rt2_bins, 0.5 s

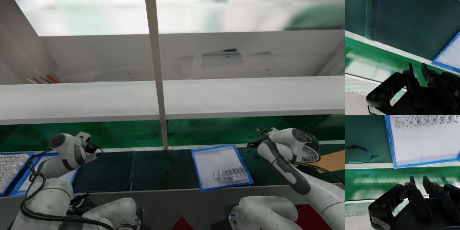R 361 -473 317, 37 11 -92, -4 99 11, 24. L 361 626 309, 32 10 -94, -38 92 -3, 24. Camera -100 75 1142, 69 -2 -72, -3 -100 -1

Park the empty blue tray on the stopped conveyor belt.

0 132 120 109 135 133 132 183 129 173 107 123 135 151 184
